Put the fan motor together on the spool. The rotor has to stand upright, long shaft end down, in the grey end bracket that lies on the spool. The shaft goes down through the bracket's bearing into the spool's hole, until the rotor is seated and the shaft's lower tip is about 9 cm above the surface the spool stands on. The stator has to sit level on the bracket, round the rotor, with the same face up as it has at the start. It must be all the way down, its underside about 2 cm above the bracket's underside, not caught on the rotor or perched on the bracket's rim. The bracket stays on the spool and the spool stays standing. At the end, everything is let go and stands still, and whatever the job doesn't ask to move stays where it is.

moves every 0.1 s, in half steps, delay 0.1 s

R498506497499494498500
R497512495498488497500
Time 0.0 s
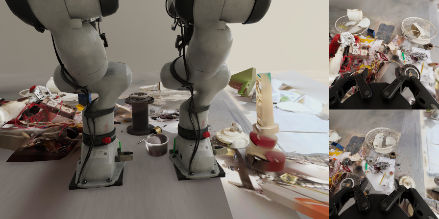C516 R532510536492587549599502512089e534469384 L414509519495587549599496517089e451470372

R493524488495474496500
R490532483494462494500
R487540477492452493500
R484544477491446492500
R483546475491444492474
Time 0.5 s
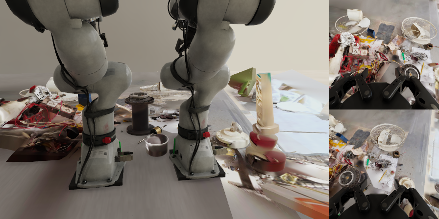C516 R532515534487589544596500529089e537469385 L414509519495587549599496517089e451470372

R483546475490444490474
R486546476491444489474
R487548477491444489490
R487548477492442491500
R485548478492442493500
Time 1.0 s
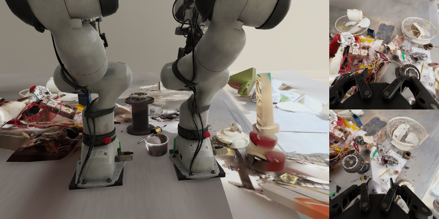C516 R529525529478592532578497562063e547469387 L414509519495587549599496517089e451470372

R485550478493442495500
R485550478494442494500
R485550478495442496500
R484550477495442496500
R483550478496442498500
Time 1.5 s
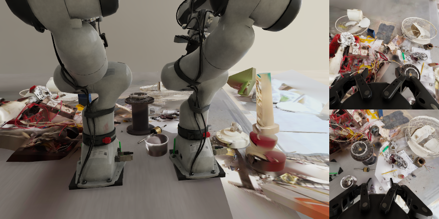C516 R526533525471593521555498584063e555468390 L414509519495587549599496517089e451470372

R483550478497442499500
R484550479498442501500
R484552479499442503500
R484552479500442504500
R483552478500442504500
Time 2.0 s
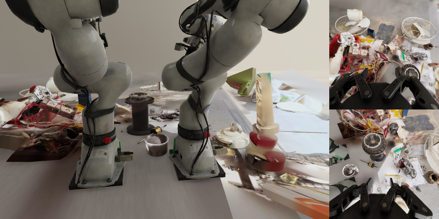C516 R523542521464593509523499597063e563467396 L414509519495587549599496517089e451470372

R481554479500442507500
R481554479500442507500
R481556479502442508500
R481558479503442510500e552496558
R479558480504444511500
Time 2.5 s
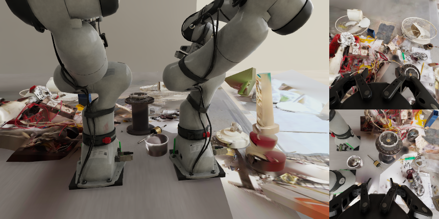C516 R519552517457590496488498599063e571466403 L414509519495587549599496517089e451470372

R476560482505444513500
R475560484508446514500
R475562484509446516500
R475564484510448517500
R475564484510448517500
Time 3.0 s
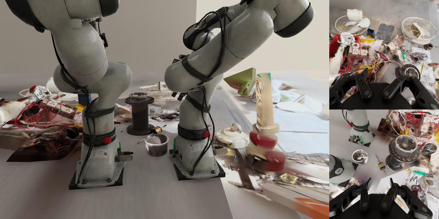C516 R515562512451586484456492589063e579466414 L414509519495587549599496517089e451470372

R475566484510448517500
R472566484510448517500
R470568485509450516500
R470570485508454514500e534502600
R467572487506462510500e527502600
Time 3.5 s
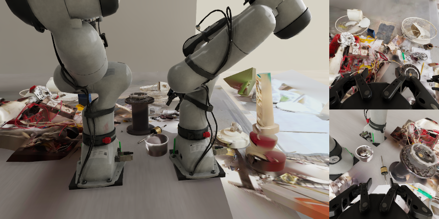C516 R509574508447580472433480571063e586466427 L414509519495587549599496517089e451470372

R466566489505470509500
R471554494505478504500
R477546497505486501500
R483540498505490497500
R486536496503494498500
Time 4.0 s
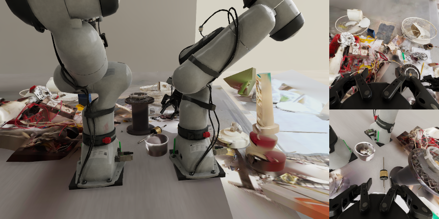C516 R502584506446577466425474561063e590467441 L414509519495587549599496517089e451470372

R487532494502494496500
R489528493503494498500
R489526493503496498500
R488526491503496498500
R488526491
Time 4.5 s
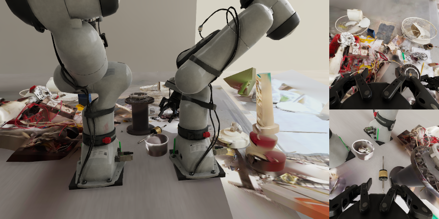C516 R500588505446577466424474560063e589467447 L414509519495587549599496517089e451470372

R488524491503496498500e504504523
R491520492503496498500e503504517
R494514494
R494510494
R495506496
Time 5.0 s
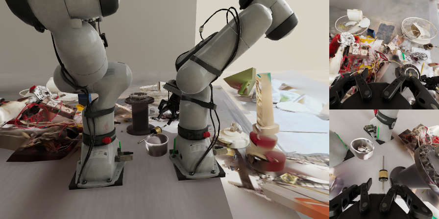C516 R499590505447577465424474559063e590467449 L414509519495587549599496517089e451470372

R494506497
R494506497
R494506497
R495504496
hold
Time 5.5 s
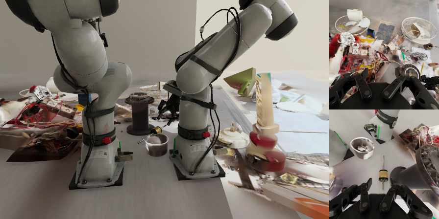C516 R498591504447578466423473558063e590467449 L414509519495587549599496517089e451470372

hold
hold
hold
R490510499501500497500
R480520498
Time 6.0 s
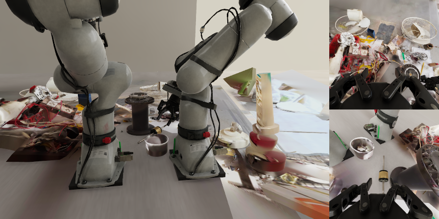C516 R498591504447578466423474558063e590467450 L414509519495587549599496517089e451470372

R473532493
R471540489502498496500
R476542486
R482540485
R493528488e490498535
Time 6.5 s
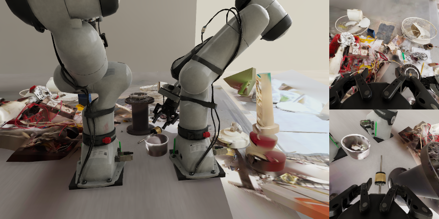C516 R492596503447578467423472558063e589467458 L414509519495587549599496517089e451470372

R497526490e495502528
R496522493
R494520494
R494516494
R494514494
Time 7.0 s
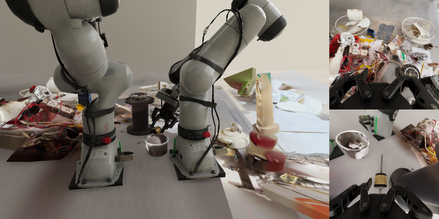C516 R490600501448579467423473558063e588468464 L414509519495587549599496517089e451470372

R494514494
R493516492
R496514493
R499510494e502506511
R502506496e502504503
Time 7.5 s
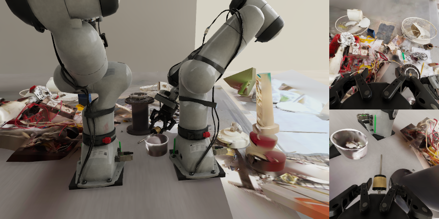C516 R488603500448579467423473558063e587469468 L414509519495587549599496517089e451470372

R504504500
hold
hold
hold
hold
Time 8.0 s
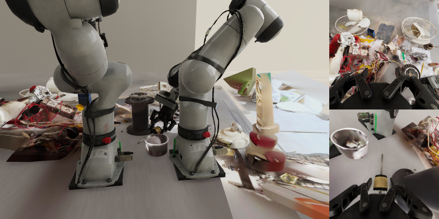C516 R489603500449579467422474558063e587469468 L414509519495587549599496517089e451470372

R500500500500500500460
R500498500500500500460
R500498500500500500460
R500498500498502501460
R500498500498500501460
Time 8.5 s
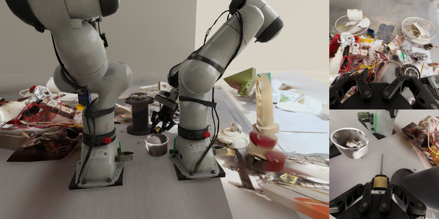C516 R489603500449580467422474558043e588469468 L414509519495587549599496517089e451470372

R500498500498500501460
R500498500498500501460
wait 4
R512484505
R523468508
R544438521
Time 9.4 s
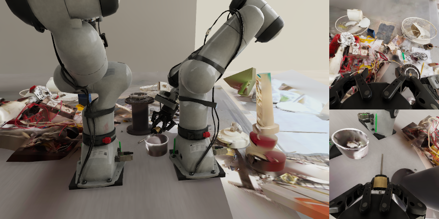C516 R490603500450580466422475558043e588469466 L414509519495587549599496517089e451470372

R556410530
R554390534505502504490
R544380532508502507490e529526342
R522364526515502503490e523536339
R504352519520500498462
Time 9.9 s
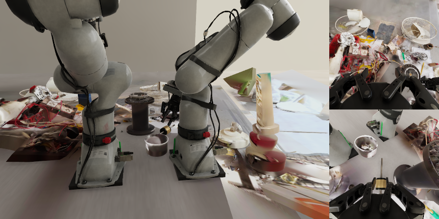C516 R503589504454583467421479557033e590468444 L414509519495587549599496517089e451470372

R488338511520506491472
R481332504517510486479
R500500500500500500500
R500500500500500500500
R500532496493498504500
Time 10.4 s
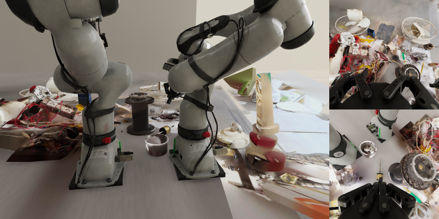C516 R506566508460589478421478558000e591473422 L414509519495587549599496517089e451470372

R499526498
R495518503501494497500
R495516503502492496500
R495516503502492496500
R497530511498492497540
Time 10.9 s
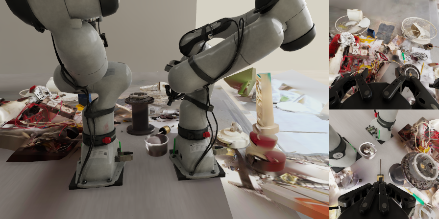C516 R506568507457587476422478559000e591474423 L414509519495587549599496517089e451470372

R500544516493492495540
R504560523485494495540
R511566531480494493540
R514570536480494493539
R514570536480494493526
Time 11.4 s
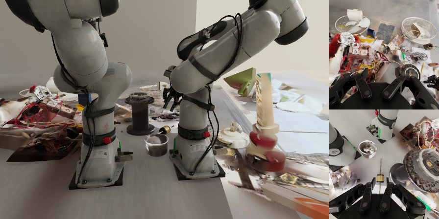C516 R505576509458586470421482558046e591469435 L414509519495587549599496517089e451470372

R510566529481494495513
R505558520482496497500
R501540513486498499500
R495532507489500502500e489498557
R491524501492502502500e493502541
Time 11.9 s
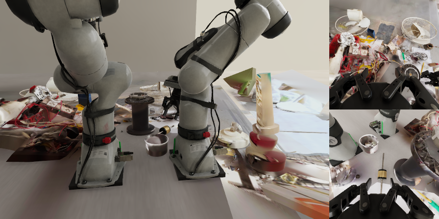C516 R507588513463584460418491556066e587465456 L414509519495587549599496517089e451470372

R489520497493502504500
R491518496495502503500
R492514498
R495514499
R495516499496500500500
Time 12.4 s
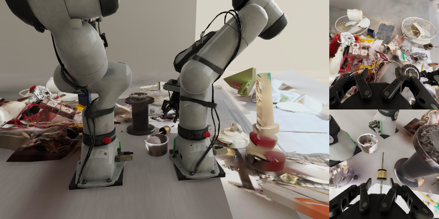C516 R506592512462582458418492557066e587466461 L414509519495587549599496517089e451470372

R496518498
R496516498
R498510501
R501506502
R501504502
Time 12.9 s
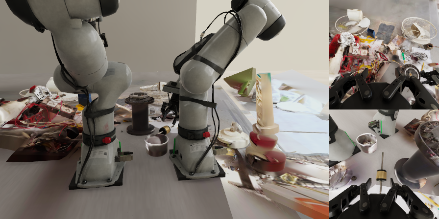C516 R505594512462581456419493557066e587467464 L414509519495587549599496517089e451470372

R503504501
R501502502
hold
hold
hold
hold
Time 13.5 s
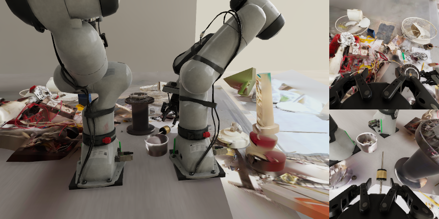C516 R506595512463582456418493557066e586466464 L414509519495587549599496517089e451470372

hold
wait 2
R492508491497500502500
R487520482497498502500
R482530476
R478534474
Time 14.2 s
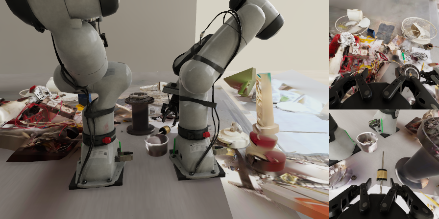C516 R505597511462581455418493557066e586467466 L414509519495587549599496517089e451470372

R482526476
R486524476
R490522478
R493522479
R494520481e507512505
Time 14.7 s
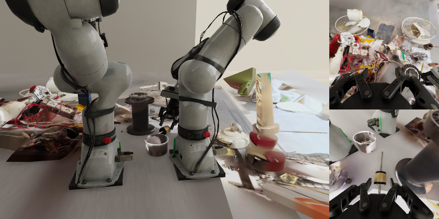C516 R502600509461580454418493557066e586468470 L414509519495587549599496517089e451470372

R495520480e510512506
R494522481
R490522478
R488518479
R488514484
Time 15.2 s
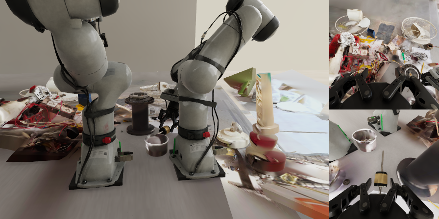C516 R502603508462580454418493556066e585468472 L414509519495587549599496517089e451470372

R489508485
R491506489
R493504488
R493504488
R491504489
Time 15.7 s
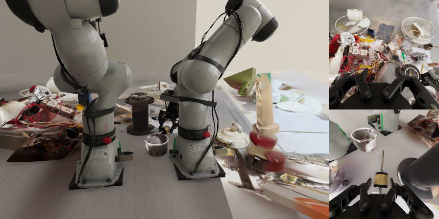C516 R502604507463581454417494556066e585468473 L414509519495587549599496517089e451470372

R491500492
R492498498
R494498501
R495496503
R495496503
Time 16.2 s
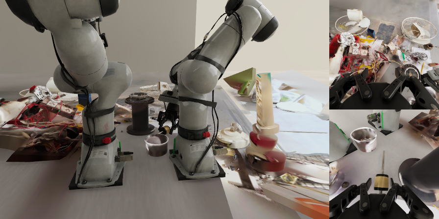C516 R501605505464582455417495556066e585469473 L414509519495587549599496517089e451470372

R497496502
hold
hold
hold
hold
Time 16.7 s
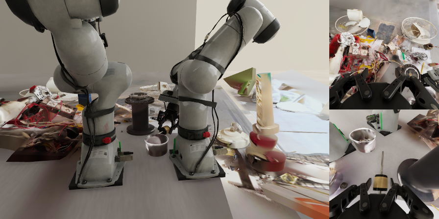C516 R500605506462581455418493557066e587470472 L414509519495587549599496517089e451470372

hold
hold
R503500501500498500460
R503500501500498500460
R503500501500498500460
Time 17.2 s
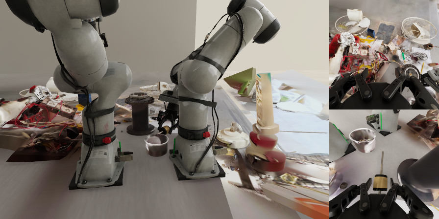C516 R500605506462581455418493557057e587470472 L414509519495587549599496517089e451470372

R503500501500498500460
R503500501500498500460
R503500501500498500460
R503500501500498500460
hold
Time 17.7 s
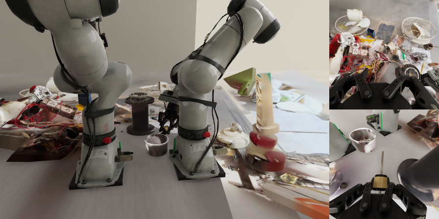C516 R500605506462581455418493557044e587470472 L414509519495587549599496517089e451470372

hold
hold
hold
R509484508
R518470515
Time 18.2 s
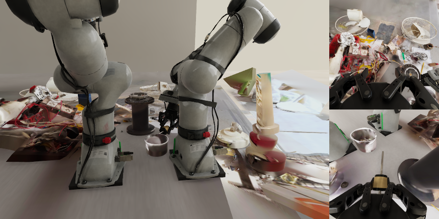C516 R501605506463581455417493556044e587470470 L414509519495587549599496517089e451470372

R535440528
R548414539
R547394542501506502490
R541386539503506501490
R524374526510506497490e500478392
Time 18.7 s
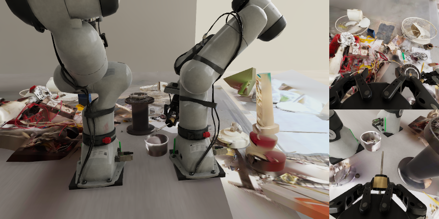C516 R510594512466583456416494554044e588467462 L414509519495587549599496517089e451470372

R508364514515504494490e500484383
R493352504515510487490
R484346496514518480490
R477364488504528475490
R474382483496534472490
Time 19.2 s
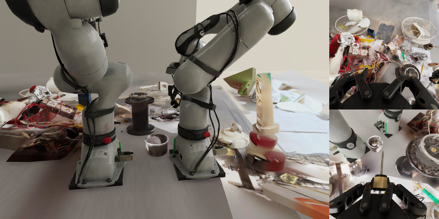C516 R516568517476591466417499556044e585463443 L414509519495587549599496517089e451470372

R476406482489540472490
R477420488483540471490
R479428491482542469490
R480432493481542467490
R479440496480540465490
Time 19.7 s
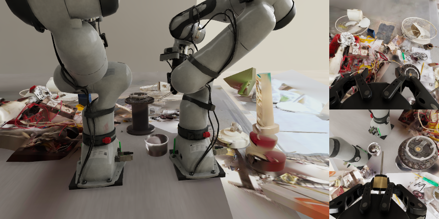C516 R515551515487593467434517573044e581460436 L414509519495587549599496517089e451470372

R477446497480540465490
R475452501482538464490
R473456502482536464490
R469458502483534466490
R466460501485534465490
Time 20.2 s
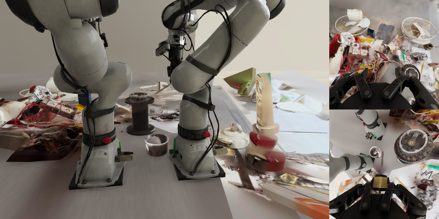C516 R514540515499592462459535584044e572453439 L414509519495587549599496517089e451470372

R463460503485536465490
R458460503486536464490
R452460505488538463490
R447462505489538460490
R443464505488538459490
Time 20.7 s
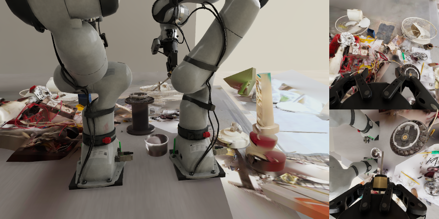C516 R511533515509590457484544589044e562447443 L414509519495587549599496517089e451470372

R438466505488538456490
R435468507490538455490
R429470509490538455490
R426474508493538456490
R424476509494536457490
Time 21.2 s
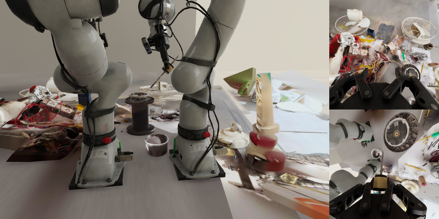C516 R505525515522585452516545588044e548443450 L414509519495587549599496517089e451470372

R421480511496536456490
R418482510497536455490
R414486510497536455490
R409488511499534454490
R405492511500534452490
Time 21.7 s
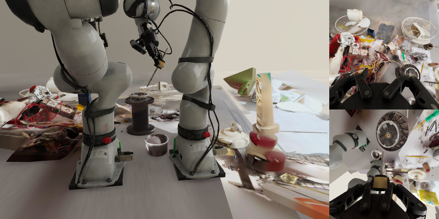C516 R495520516533578447545536582044e532441457 L414509519495587549599496517089e451470372

R403494512500534452490
R406496513501532453490
R410500512501528458490
R419504512501526462490
R425506511502524467490
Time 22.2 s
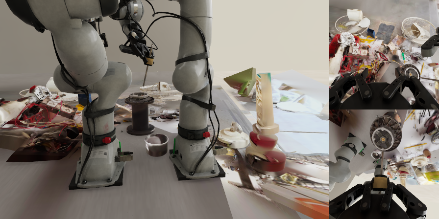C516 R481516517545569443568516572044e514445465 L414509519495587549599496517089e451470372

R433512508499522470490
R438516505498520473490
R445532504499518478490
R449546504500516479490
R460544502498512485490
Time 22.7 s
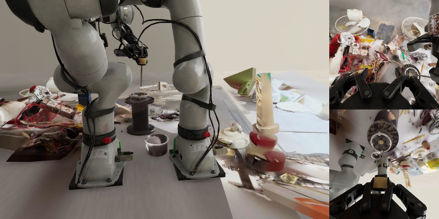C516 R474517518549564440575504566044e504448470 L414509519495587549599496517089e451470372

R468546500497510490490e466522524
R473544497497508495490e474518519
R477542497496508498490
R480542498497506499490
R480544498497506499490
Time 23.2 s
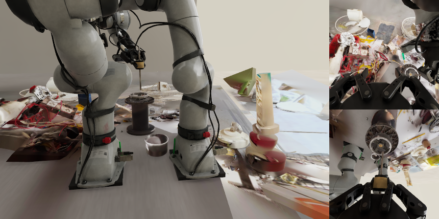C516 R472521519551561439577500564044e500451472 L414509519495587549599496517089e451470372

R482546497497506499490
R483550494497506499490
R484550493497508499490
R486544492497508499490
R486538492496508500490
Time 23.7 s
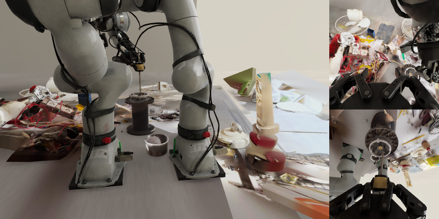C516 R471525519551561440576499564044e499451472 L414509519495587549599496517089e451470372

R485534490496508500490
R483532491497508502490
R484532493497506502490
R486530492498506501490
R489526493497506499490
